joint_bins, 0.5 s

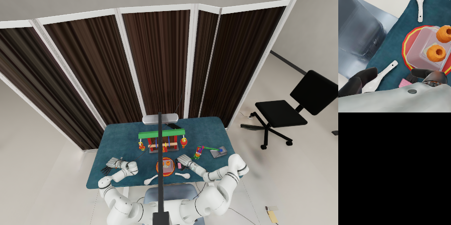R joints 40 -72 9 -118 -52 47 -40, 317 -94 142, -25 44 -86, 86 51 1, 53, tips 0 95 121, -9 137 139, -14 82 80, -29 82 69, -48 84 66. L joints -38 -96 -47 -79 -4 95 73, 395 449 89, 18 -10 -98, 44 90 -1, 54, tips -3 89 120, 13 134 140, 14 82 76, 29 81 63, 47 85 58. Camera -106 -20 1255, 69 -2 -73, -7 -100 -4

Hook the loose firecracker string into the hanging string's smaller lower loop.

122 134 124 121 120 128 129 158 128 128 128 128 128 128 128 128 128 128 128 128 128 128 128 101 96 107 165 137 130 91 20 128 128 128 128 128 128 128 128 128 128 128 128 128 128 128
